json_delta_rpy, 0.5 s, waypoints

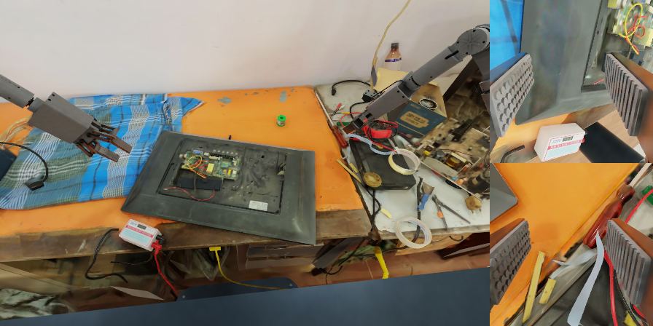R 564 -398 126, 29 26 -92, 64 -77 -1, 53. L 511 298 129, -6 -59 -81, -3 -81 59, 51. Base. Head -6 53. Camera 61 -5 634, 60 -6 -80, -10 -100 1

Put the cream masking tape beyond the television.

{"right": {"position": {"x": -17.9, "y": -21.7, "z": -5.1}, "rotation": {"roll": 0.4, "pitch": 0.7, "yaw": 3.0}, "grip": 0.68}, "left": {"rotation": {"roll": 0.0, "pitch": 0.0, "yaw": 0.1}, "grip": 0.66}, "base": {"forward": 0.0, "left": 0.0, "turn_left": 0.1}, "head": {"pan": 0.0, "tilt": -0.1}}
